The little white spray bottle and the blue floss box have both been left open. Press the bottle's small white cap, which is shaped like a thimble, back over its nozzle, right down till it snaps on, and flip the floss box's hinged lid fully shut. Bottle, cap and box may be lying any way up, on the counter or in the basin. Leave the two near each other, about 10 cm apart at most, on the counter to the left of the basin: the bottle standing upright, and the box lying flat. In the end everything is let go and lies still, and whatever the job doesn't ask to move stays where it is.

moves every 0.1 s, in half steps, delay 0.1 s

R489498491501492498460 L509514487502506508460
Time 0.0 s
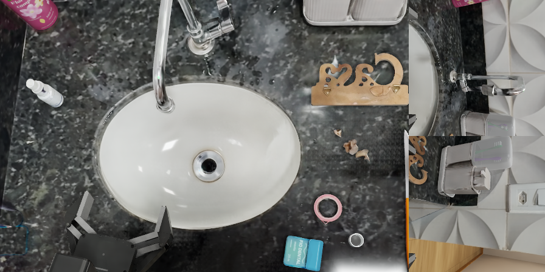C574 R560686298492527596600498508107e565668159 L444685276519528594598502479106e422640143

R478496483501484498460 L517530474502514514460
R472498475501478496460e570468484 L528548461499520519463e432478511
R467494472503476495460e585460484 L533552455500522523483e422478518
R474500476502480493460 L531542462501520516495
R471502473501478496461 L534538465498520515500
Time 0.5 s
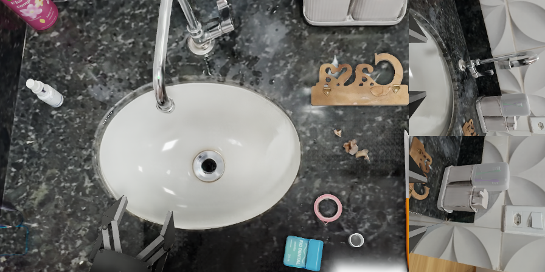C574 R554684294478525594597495523048e575663156 L449693269528529592593517467063e413638145

R464498469501474496477 L546538464496524522500
R477500478501484496490 L534526473496518514500e474496510
R475498478503482495500e537476498 L542518479495518512500e476498511
R462494469503472495500e546472499 L558520477491524519500
R458498464502470493500 L572510481489528518500
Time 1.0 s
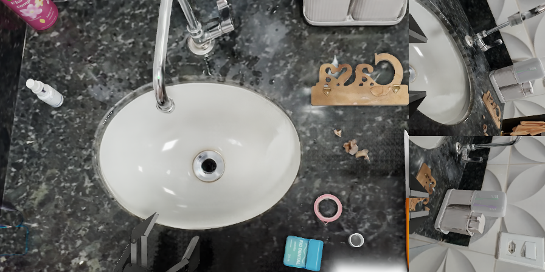C574 R546683287461523589590491542017e583657154 L458701261538538584581530450062e408637147

R465496466502472493500 L576500488488528516500
R477498478501482496500 L555494496493518510500
R477496478503482495500 L555492496494518508500
R464492471505474494500 L566500491489524514500
R475498478503482495500 L551494498492518509500
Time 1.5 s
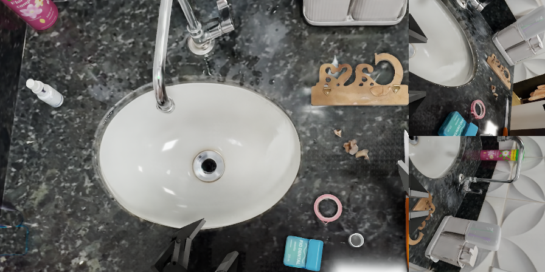C574 R537681280443523579579486560017e591652154 L474704258548553570563534431062e405642151

R475498478503480495500 L544492500492522502500
R464494469502472493500 L546502495488532503500
R460492464502470493500 L540498501490532501500
R458488464504470493500 L528494504491528498500e494540537
R458490464504470493500 L520498505491526496500e494534535
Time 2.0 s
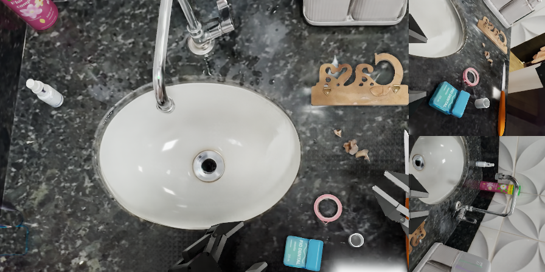C574 R529679273428525565562481576017e598649158 L485704255561561550543527414062e403652159

R456490465505468494500 L514500506493526496500
R457488467505468494500 L510504505491530496500
R462490469505472494500 L508504506491528496500
R474492481503482497500 L501502512498518499500
R478494483503486497500 L502502508498516499500
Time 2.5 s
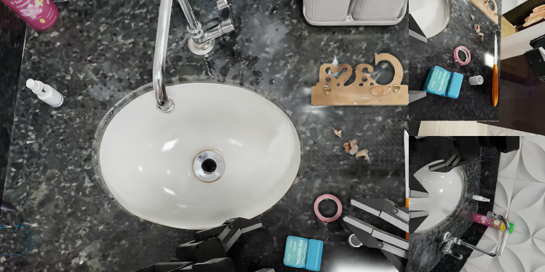C574 R518677265415527546540476588017e605648164 L489705254574562527521516404062e400659170

R478494483503486495500 L503502503495516497500
R481494485503486497500 L502502506495514497500
R483494486501488498500 L502502506497512497500
R486496489501490498500 L502502506498510499500
R492496494502494499500 L499502504500506500500
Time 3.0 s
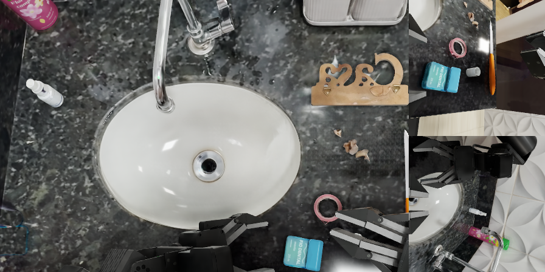C574 R514676261411528537530474592017e607648167 L490706254578561514509511401062e398663177

L502502501494518495500
L507506496488530493500
L505508509488532495500
L510504505488534493500
L505502509494520495500
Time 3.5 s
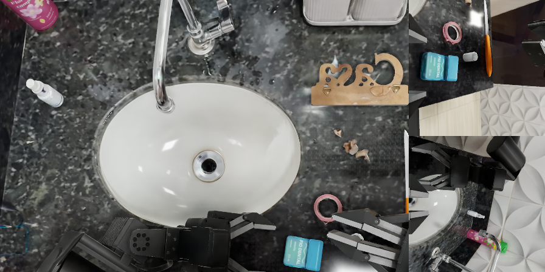C574 R513675260411528535528473592017e608648168 L492707252582557490487500401062e397667187

L501500512
hold
hold
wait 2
L515512496
L529522494
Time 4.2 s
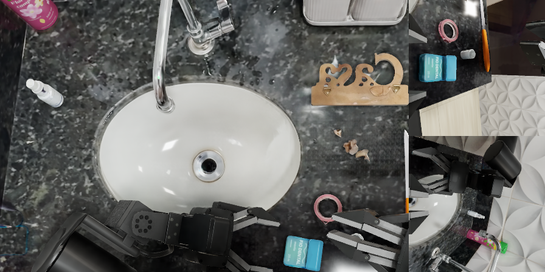C574 R513675260411528535528473592017e608648168 L493707253582556485482500402062e397669192

L537524491
L536522494
L529518494
L522512498
L512506499500500500472
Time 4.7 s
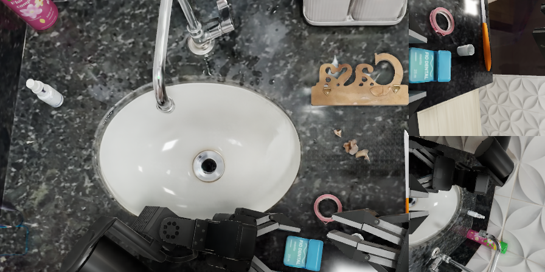C574 R513675260411528535528473592017e608648168 L500713251582556485482499402062e401672193

L504502501502500499472
L501500502502498499481
L500502500500498500490
L499502498498500501490
L498502501500500500490
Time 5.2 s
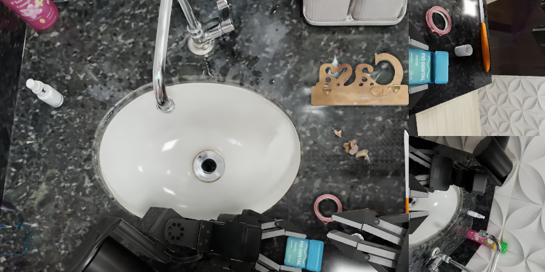C574 R513675260411528535528473592017e608648168 L501713251582555485482500402044e402673193

L497486503
L495470506
L501450510502502493490
L505444517504506486490
L510452526509508481490
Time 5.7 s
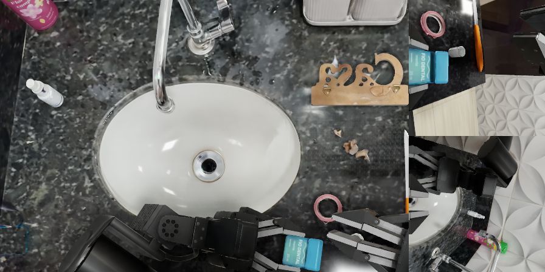C574 R513675260411528535528473592017e608648168 L501707252583553484481500402044e402673194

L513462532510508476490
L513470532509508474490
L514470535511508472490
L517470537510510470490
L517472537512510469490
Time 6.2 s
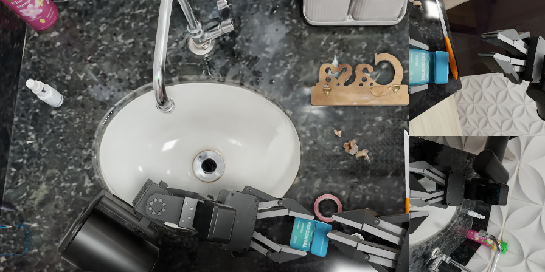C574 R513675260411528535528473592017e608648168 L505698258592534480474513404044e405676199

L517470537512510469490
L518470534510512470490
L513482523507506481490
L505492511502500493490
L502496501
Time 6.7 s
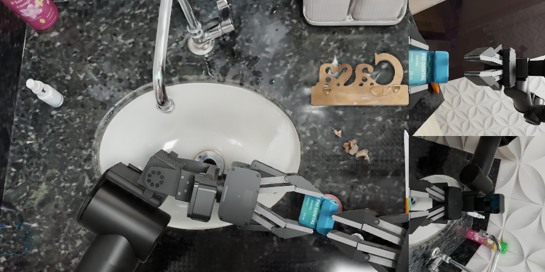C574 R513675260411528535528473592017e608648168 L508692265596515475472526408044e412680206

hold
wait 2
R494504502
R491506505
R488508508
R484510509
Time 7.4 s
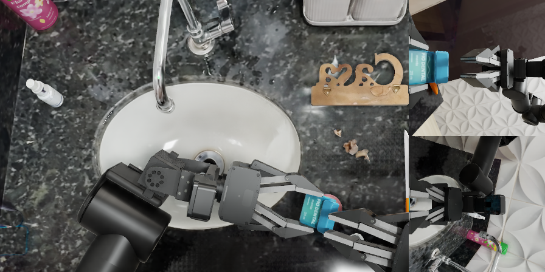C574 R512676261411528535527473592017e608649169 L508692265596515475472526408044e413680206

R486512508
R490514509
R504520507
R516524504
R523526502
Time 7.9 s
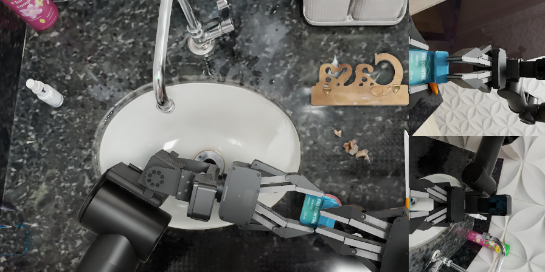C574 R510680262410528535527472592017e607652172 L509692265596515475472526408044e413680207

R527526500
R523524502
R515518502
R509516502
R507514502
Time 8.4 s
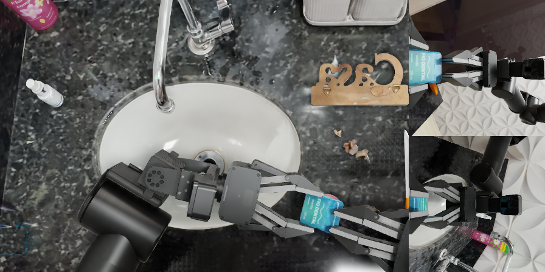C574 R515685262411528535528473592017e607651171 L509692265596514475472526408044e413680207

R503512503
R497508505
R491506505
R491504505
R494500502 L501498498
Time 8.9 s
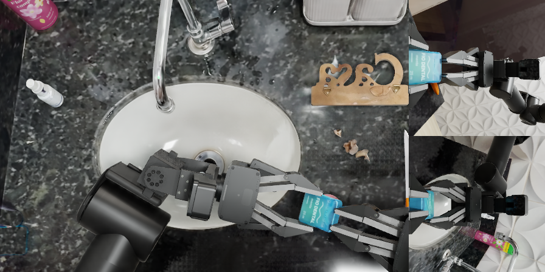C574 R515688263411529535527473592017e607652171 L508692266596515475472526408044e412680206

R496498499 L503496495
R496498499 L503496495
R496498499 L503496495
R496498499 L505494494
R496498499 L505494494
R496498499 L505494494
R496496499 L505494494
R509494495 L484502503499496498490
R520490490 L464508513498492499490
R530498487498500499525 L447516519490478501490
R531506485493500498525 L442516521485468500490
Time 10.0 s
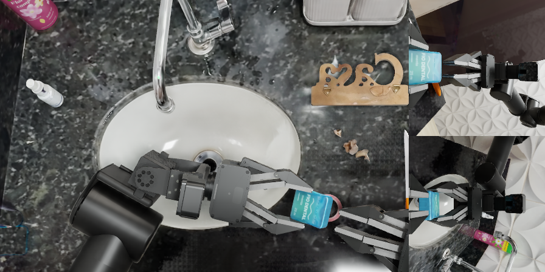C574 R517687262411528535528473592021e607651171 L504692268597514480477525406044e411679204

R525514486491502498517 L440514515483464499490
R519522488491502496505 L438514516483462499490
R516524489489502497500 L437514514483464499490
R516526491487502498500 L437516514483464499490
R516528491487502498500 L440514515485464500490
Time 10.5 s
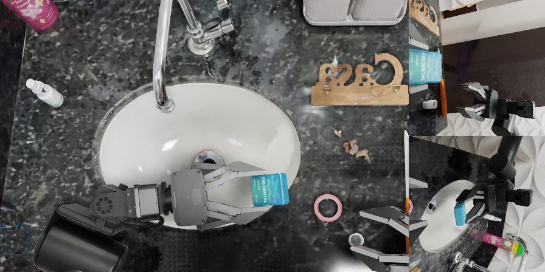C574 R522691259412533533528480594042e609647169 L489694274599511511509513401044e406674190

R514528492489502497500 L439514513485464500490
R514528492489502497500 L437512514484464501490
R514526490489502497500 L435512513484464501490
R516526489489502497500 L433510513484464501490
R516526489487502498500 L429512512484464503490
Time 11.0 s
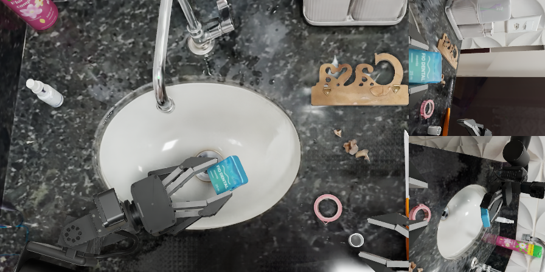C574 R526698257413538531528488595042e610646168 L474696279590513541541500409044e406668176

R516528491487502498500 L427510513484464503490
R514526492489502497500 L425510514484464503490
R509516495493502498500 L454508505490478503490
R508516493494500500500 L454506505490478503490
R512522490489500499500 L435506513487470504490
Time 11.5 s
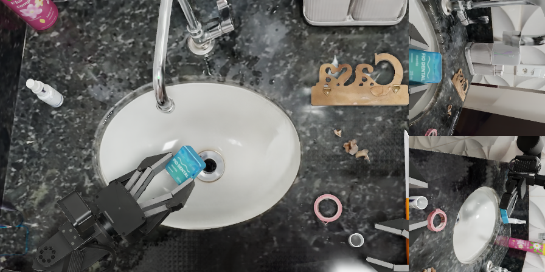C574 R529704255414542528529496596042e610645168 L458698283576521562565492424044e409663167

R508516493493502498500 L452506506490480503490e492480481
R502504499 L452506506490478503490e489480484
L436508510487470504490
L456506505490480503490
L454506507491478505490
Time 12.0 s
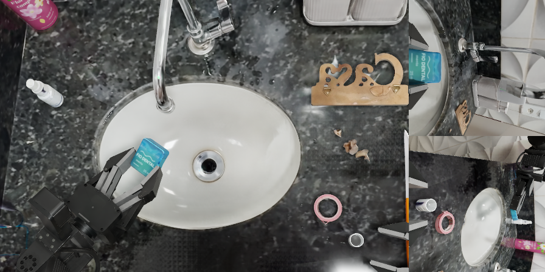C574 R530706254414544527530499595042e610645169 L445699287559529575580486442044e409659162

L436510515487468506490
L454504507493480504490e488486493
L455506509492480507490e482486497
L439516512486472510490
L430514518486466510490
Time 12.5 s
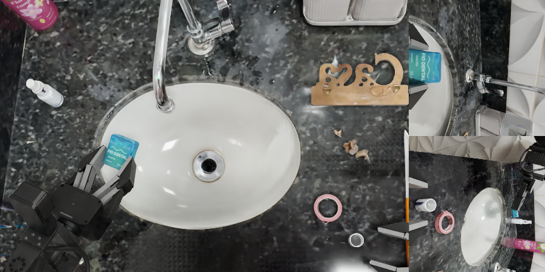C574 R530706254414544527530499595042e610645169 L432701290539538584592486463044e409658161

L429512521489464512490
L432508524489466512490e494512516
L432510524489466512490e488514524
L436510523491470513490
L447508519492474509490
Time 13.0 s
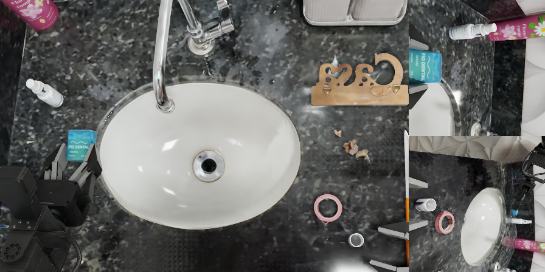C574 R530706254415544527530499595042e610645168 L414706294507551586600494496044e410661163

L461504516493480506490
L470506513497486505490e489508518
L476512511499490504490e483502513
L483520505495492504490
L490514503496496501490
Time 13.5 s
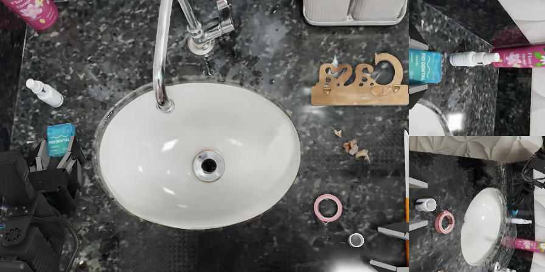C574 R530706254415544527530499595042e610645168 L405709297491555583599499511044e410665168

L497510503
L498516501
L498518501e485492500
L498518499e484492501
L499520496
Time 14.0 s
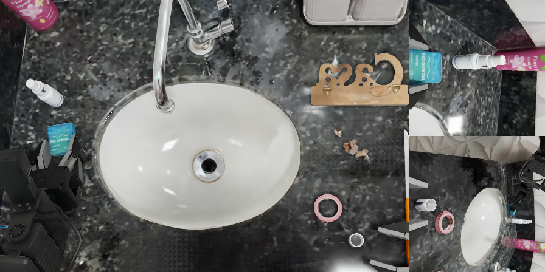C574 R530706254415544527530499595042e610645168 L404711298490555583599499512044e409665169

L499516496
L499508496
L499506496
L499506496
L499506496
L499506496
L499506496
L499506496
L499506496
R487512504 L499506496498498501518
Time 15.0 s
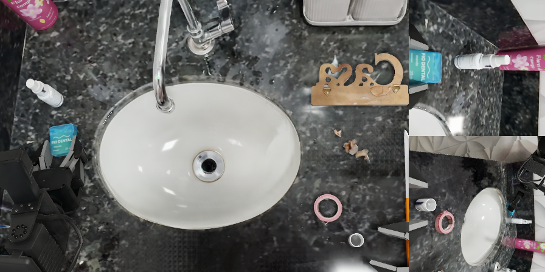C574 R530706254415544527530499595042e610645169 L404713298490555583599500512044e408665169

R473524508 L499506496498498501518
R467528509 L499506496500500500514
R468526511499500502500
R474520510 L499486496
R479514508 L501468496
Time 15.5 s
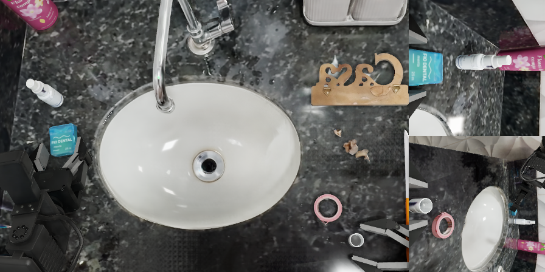C574 R524711256414544527530500595042e607651171 L404713298490556582599500512061e408665169

R489506505502498499467 L496456507507498502485e485490498
R497502503502498499467 L494452521513498502485e488494501
R500502500500500500477 L492466529518500503489
R499502498500500500490 L490474538522498504500
R499502498500500500490 L491484540523498502500
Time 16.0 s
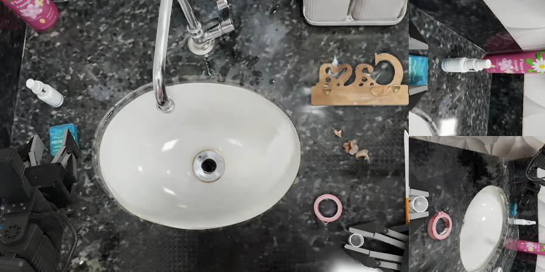C574 R522712257414543527530499595019e606653172 L403706301488549586599501514047e407664169

R499502498500500500490 L493484542525498501500
R499484498 L492486538521498502500
R499470498 L497488534519498501500e497512520
R501464502 L496486530517498501500e495508518
R502480501 L499490519509500502500
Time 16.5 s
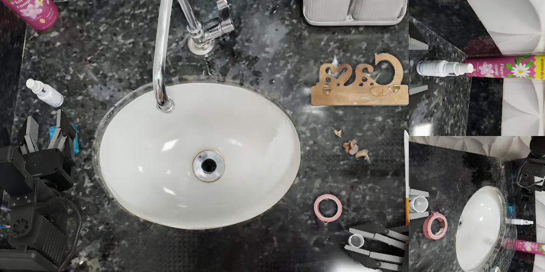C574 R522709256414543527530500595019e607652171 L400705309485534593599500516046e409668173

R502484499 L501488510
R500482500 L502488506
R500480500 L502488506
R501482502 L502488506
R502484501 L502488506
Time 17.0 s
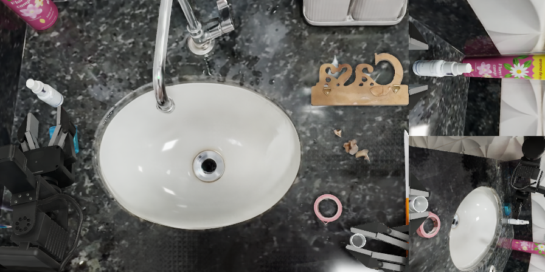C574 R522705256414543527530500595019e608650171 L400705310484533593599500517046e409668174

R502482499 L501490504e488494501
R500484500 L501494502e488494501
R500490500
R501496502
hold
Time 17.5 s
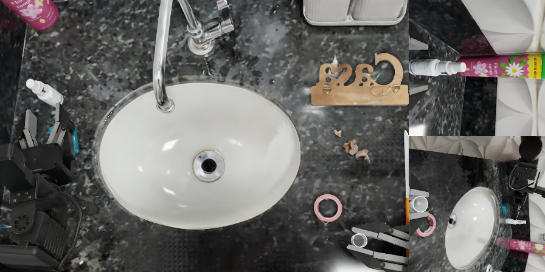C574 R522702256414543527530500595019e609648171 L400703311485531594599500516046e408668175

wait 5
R495496506508496500490 L497508518
R488492510518494499490 L493514533
R481490514528492496490 L494510543502502501500
R478488517532492497490 L496508543
R476488517535490498490 L495506535
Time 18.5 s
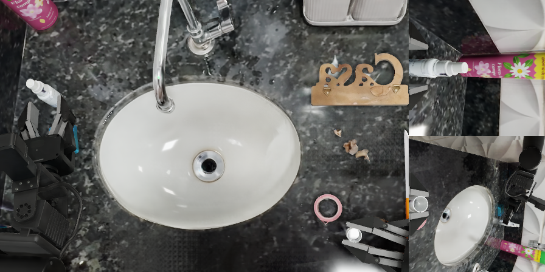C574 R519699259414541530526484595019e609650172 L399707316485531594599500516046e407670179

R474488518535490498490 L498502528
R475488520537490498490 L499498517502500499469
R475486520537490498490 L500496508502500499469
R476488519535490498490 L501496504500500500479
R475486520535490498490 L501496504500500500490
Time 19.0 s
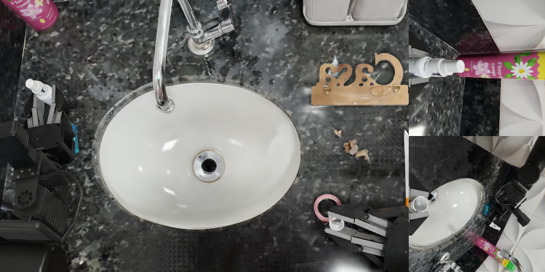C574 R513696264412532534516452586019e606656176 L398708320485531594599500516026e407672183

R477486521533490499490 L501496504500500500490
R477484521533490499490 L501496504502500499490
R477486521533492499490 L502480501
R475486522533490499490 L506464498
R473484522535488498490 L521452486497502497490
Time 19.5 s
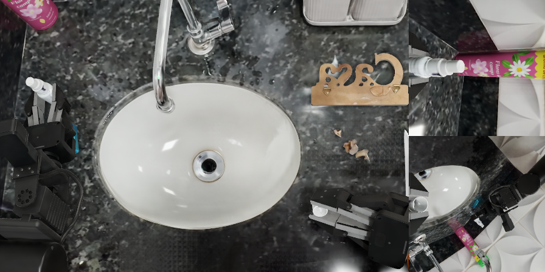C574 R507692269409523535508428569019e603662183 L399705320485531594599499516026e407672183

R474480524537490498490 L538452474493506492490
R477482521531490499490 L553468468492508486490
R480486518525492501490 L558486464491508484490
R481488520525492499490 L560494462491508482490
R480486516523492500490 L560494462490508480490
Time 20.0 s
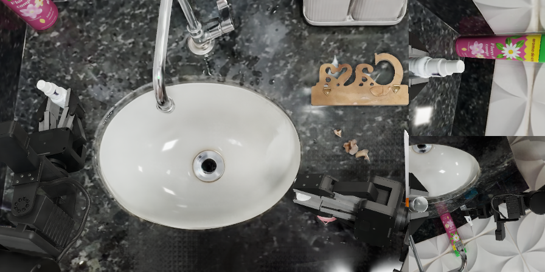C574 R502687274406515532502411546019e600667191 L412698314495538592599489510026e406669178

R480484518523492500490 L560494464488508481490
R480486518525490499490 L560494464489508482490
R489490512515494500490 L533494478495504491490
R489490512515496500490 L535496477495506489490
R482488511519492501490 L553496468492510486490
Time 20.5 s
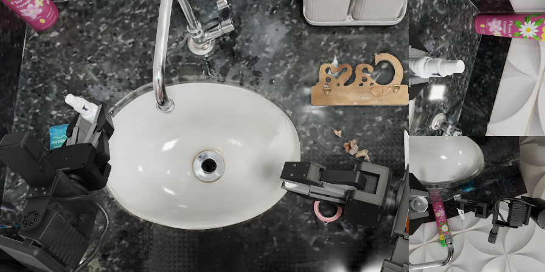C574 R498684278405510528498404529019e598670198 L426697306507545589597474505026e408667173

R480486516523490500490 L560494464489512484490
R487492512515494500490 L535496477493506492490
R486490510515494500490 L533494478494508493490
R482488511519492501490 L553494468490514488490e484488494
R480484516523492500490 L560492464490516486490e480486497
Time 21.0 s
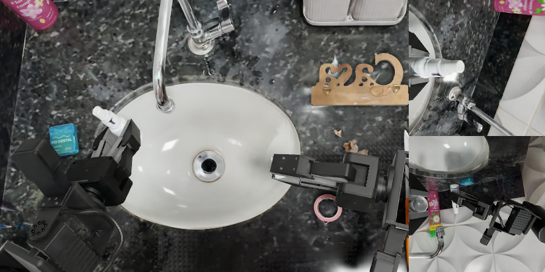C574 R495681281403506523497401512019e595672205 L439695299521550584593463499026e408666171

R486492510515494500490 L535498477494510493490
R488490510513494500490 L537498477494512493490
R483490513519492501490 L556494469491516490490
R480482516523490502490 L565490465488518489490
R486490510515494500490 L538494481494510493490
